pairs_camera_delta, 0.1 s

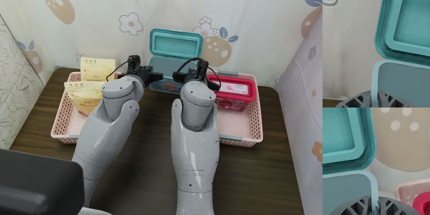R 120 -123 735, 16 -51 85, 95 30 0, 4. L -47 -143 742, 23 -51 83, 97 3 -25, 2. Camera 703, -2 -56 -83

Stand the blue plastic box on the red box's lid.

R: position x=+18 y=-11 z=-18 rotation rx=+0.0 ry=+0.1 rz=-0.1 grip=-4 | L: position x=+19 y=-10 z=-18 rotation rx=+0.1 ry=-0.2 rz=+0.3 grip=-2
